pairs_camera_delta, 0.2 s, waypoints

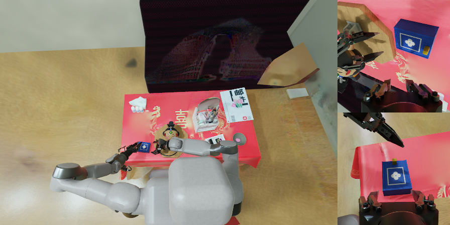R -139 287 1412, -63 23 74, 17 -89 42, 73. L -229 237 1367, 47 -41 79, -85 3 52, 31. Camera 1491, -2 -41 -91

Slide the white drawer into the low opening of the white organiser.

R: position x=+24 y=+8 z=-43 rotation rx=-1.7 ry=+1.0 rz=+3.8 grip=-54 | L: position x=-1 y=+0 z=+2 rotation rx=-0.3 ry=-0.2 rz=-0.1
